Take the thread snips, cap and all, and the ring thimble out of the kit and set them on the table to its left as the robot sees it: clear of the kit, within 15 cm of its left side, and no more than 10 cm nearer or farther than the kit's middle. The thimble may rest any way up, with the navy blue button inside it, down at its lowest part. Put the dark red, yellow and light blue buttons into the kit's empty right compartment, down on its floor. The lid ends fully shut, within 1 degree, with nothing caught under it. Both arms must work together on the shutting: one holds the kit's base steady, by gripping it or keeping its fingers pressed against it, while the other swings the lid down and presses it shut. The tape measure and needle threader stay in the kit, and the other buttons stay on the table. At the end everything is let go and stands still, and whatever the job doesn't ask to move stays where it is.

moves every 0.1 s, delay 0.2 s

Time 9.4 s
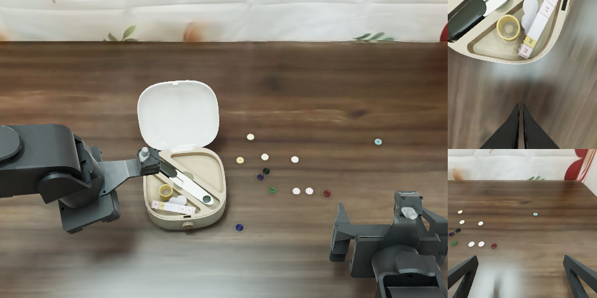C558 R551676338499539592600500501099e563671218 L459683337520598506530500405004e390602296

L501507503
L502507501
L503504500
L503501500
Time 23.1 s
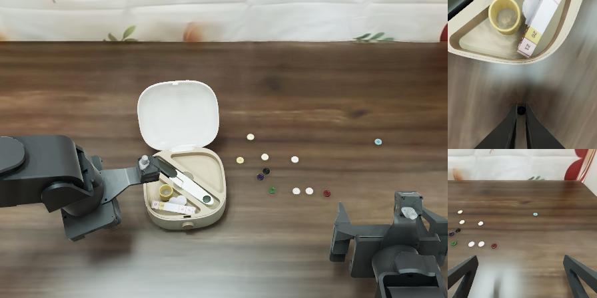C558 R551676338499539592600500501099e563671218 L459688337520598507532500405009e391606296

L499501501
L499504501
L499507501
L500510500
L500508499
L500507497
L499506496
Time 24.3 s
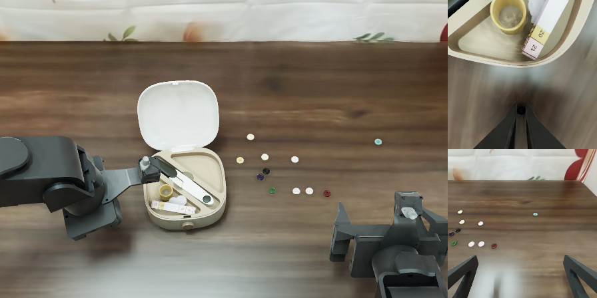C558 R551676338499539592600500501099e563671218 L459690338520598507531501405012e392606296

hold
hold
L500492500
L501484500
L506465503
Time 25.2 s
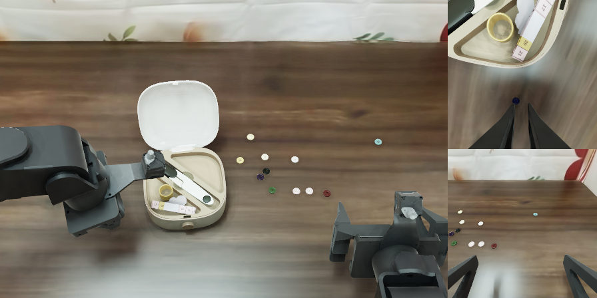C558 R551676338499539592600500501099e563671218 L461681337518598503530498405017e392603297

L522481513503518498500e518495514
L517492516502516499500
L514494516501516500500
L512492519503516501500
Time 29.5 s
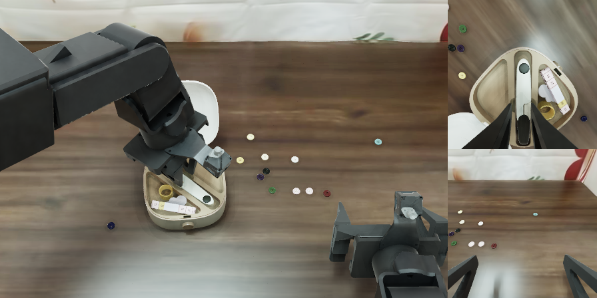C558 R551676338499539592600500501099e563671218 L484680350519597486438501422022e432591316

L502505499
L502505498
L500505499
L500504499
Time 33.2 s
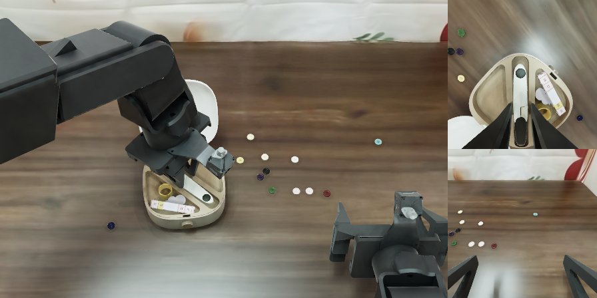C558 R551676338499539592600500501099e563671218 L485678349517597486437500422022e434588317

L500495502
L500495501e501493501
L500496501
L499495501
L501495503
L500497501
hold
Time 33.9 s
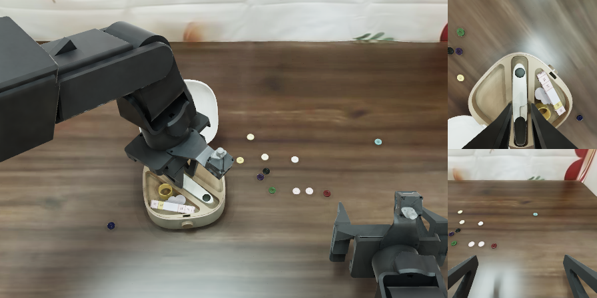C558 R551676338499539592600500501099e563671218 L485678349517597486437500422022e435587317

hold
hold
hold
hold
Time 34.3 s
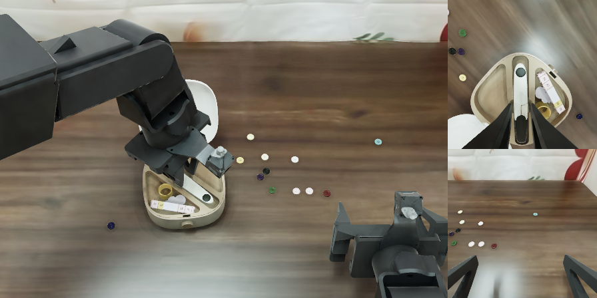C558 R551676338499539592600500501099e563671218 L485677349517597486437500422022e434587317

hold
L499501502
L498502504
L497503505
L499503503
L499504503
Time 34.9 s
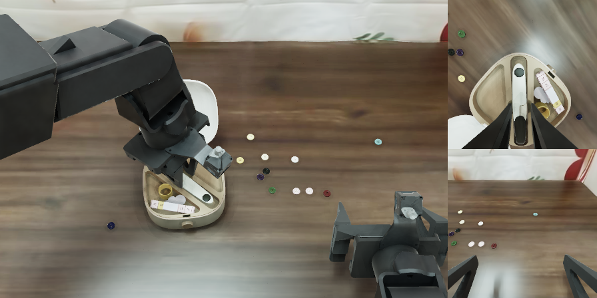C558 R551676338499539592600500501099e563671218 L485678349518597485436500423022e434586317

L500505501
L499506501
L500507499
L499508499
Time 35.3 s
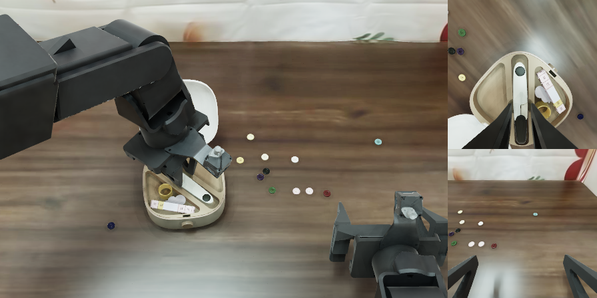C558 R551676338499539592600500501099e563671218 L485678350518597486436500423022e434586317

L499508498
L499509498
L499510497
L499511497
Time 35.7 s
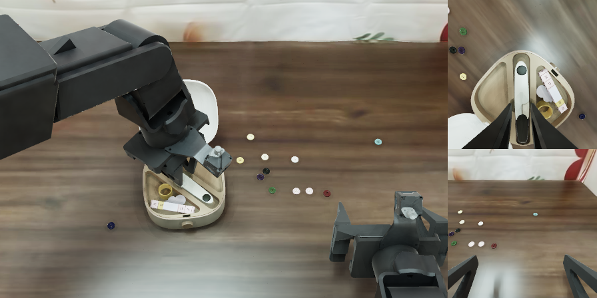C558 R551676338499539592600500501099e563671218 L485678350518597487436501423022e434587317

L499512497
L499512497
L499512497
L499511497
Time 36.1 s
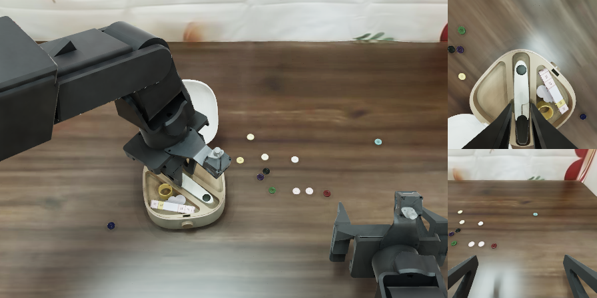C558 R551676338499539592600500501099e563671218 L484679350518597487436501423022e434587317

L500510497
L499509498
L499508498
L499508498
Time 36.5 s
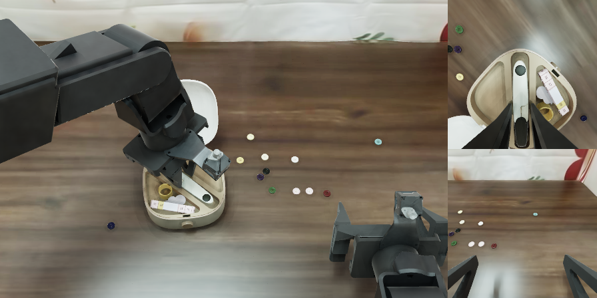C558 R551676338499539592600500501099e563671218 L484679350518597487436501423022e435588317

L500508498
L499507498
L500505498
L500505498
L500505498
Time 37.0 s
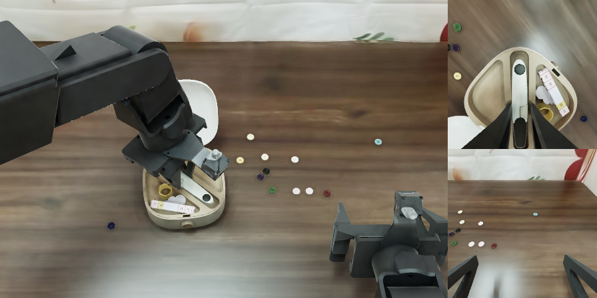C558 R551676338499539592600500501099e563671218 L484680350518597486437501422022e435588317

L500505498
L500505498
L500505498
L500505498
L500505498
L500505498
L500505498
L500504499
L501503500
L501502502
L502500503
L502498504
L502496505
L500492499
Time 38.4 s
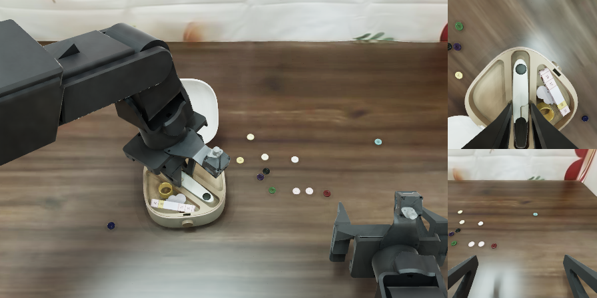C558 R551676338499539592600500501099e563671218 L484680351518597486437500422022e436588317

L498489495
L500486494
L501485497
L503487500
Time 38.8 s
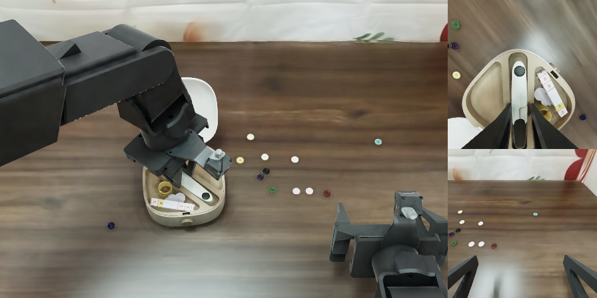C558 R551676338499539592600500501099e563671218 L484680350516598486438499422022e436588317

L504490502
L503493502
L502495502
L502495502
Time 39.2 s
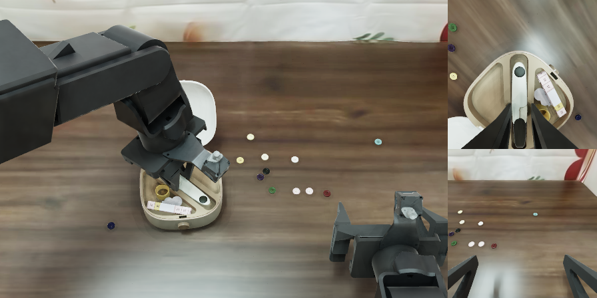C558 R551676338499539592600500501099e563671218 L483680349516598485437499422022e434588317

L502494502e502493501
L502493503e502492501
L501493502
L502490504
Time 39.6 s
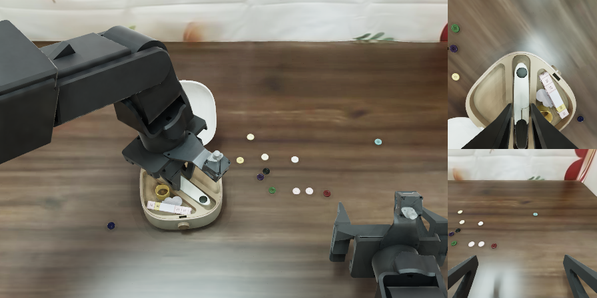C558 R551676338499539592600500501099e563671218 L483680349517597485438499422022e434588317

L503492503
L502496500
L502499498
L502499498
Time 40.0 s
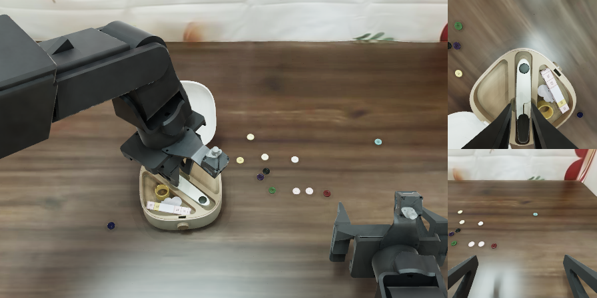C558 R551676338499539592600500501099e563671218 L483678350517598486437500422022e434586317

hold
hold
hold
hold
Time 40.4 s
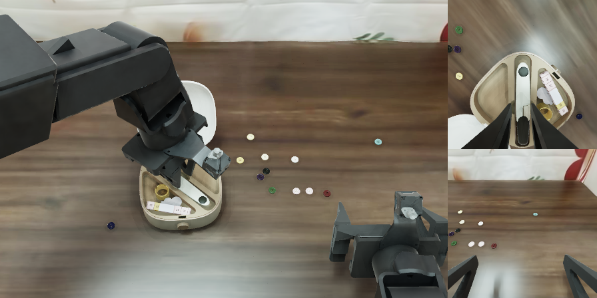C558 R551676338499539592600500501099e563671218 L484678349517597486437500422022e434586317

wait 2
L498501501
L497502502
L496503502
L495505502
L496506501
L495507499
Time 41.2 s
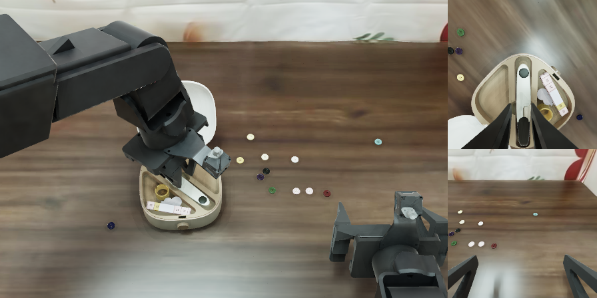C558 R551676338499539592600500501099e563671218 L484678349519597485437500423022e434586317

L495508499
L495509498
L495509499
L495510499
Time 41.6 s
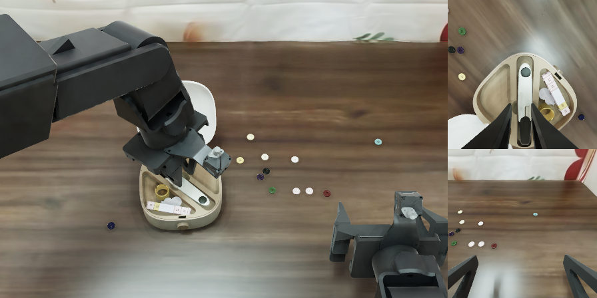C558 R551676338499539592600500501099e563671218 L484678350519597486437501422022e435586317

L495511498
L496512497
L496512497
L496511497
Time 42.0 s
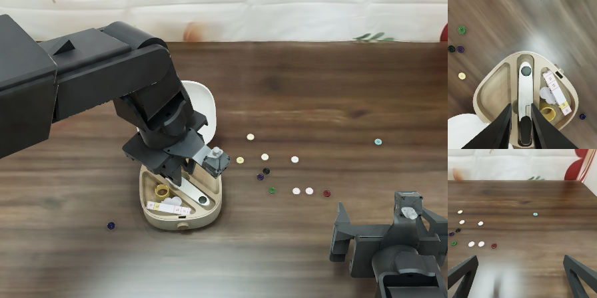C558 R551676338499539592600500501099e563671218 L484678350519597487437502423022e435586317

L495510497
L495509498
L496509498
L496508499
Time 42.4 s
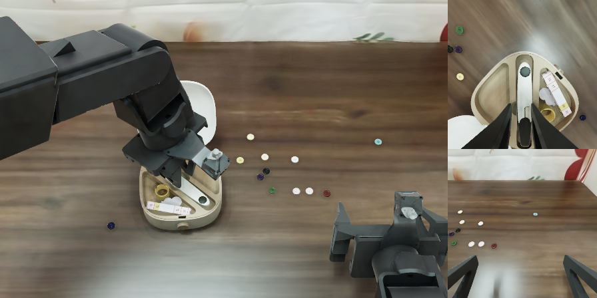C558 R551676338499539592600500501099e563671218 L484679350519597486436501423022e435586317

L496506500
L496505499
L497505499
L497505498
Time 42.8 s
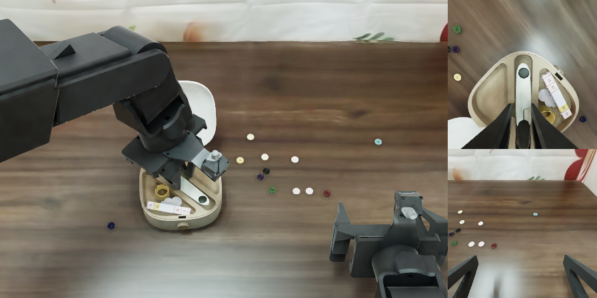C558 R551676338499539592600500501099e563671218 L484680350519597486437501423022e435587317

L498505498
L498505498
L499505498
L498505498
L498505498
L498505498
L498505498
L498504499
L499503500
L499501502
L498500504
L500498505
L500496506
L499492501
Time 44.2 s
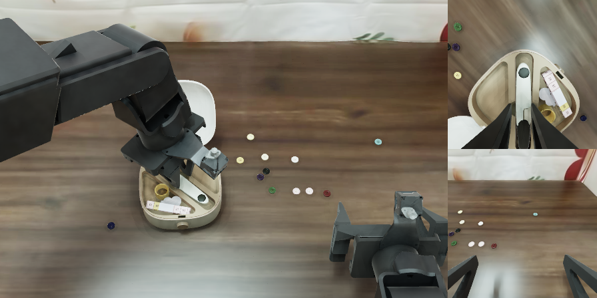C558 R551676338499539592600500501099e563671218 L484680350519597485437500422022e435587317

L497488496
L500485495
L501484497
L504487501
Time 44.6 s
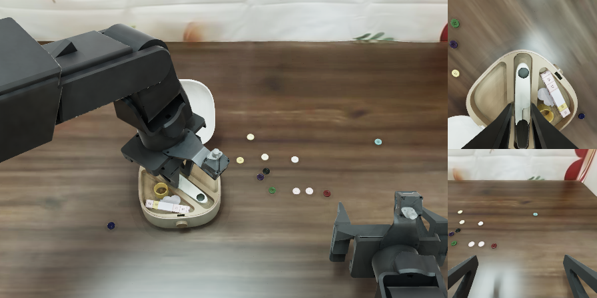C558 R551676338499539592600500501099e563671218 L483680350516598486438499422022e435587317

L506489502
L505491503
L505493503
L504493503
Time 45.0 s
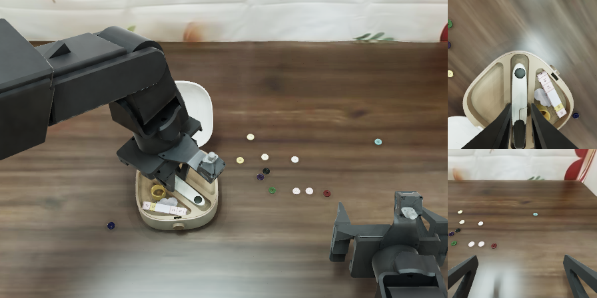C558 R551676338499539592600500501099e563671218 L482680348516598485438498422022e434587317

L504492502
L505491502
L505491503
L505492503
L505492502
L503493502
L504493502
L503494502
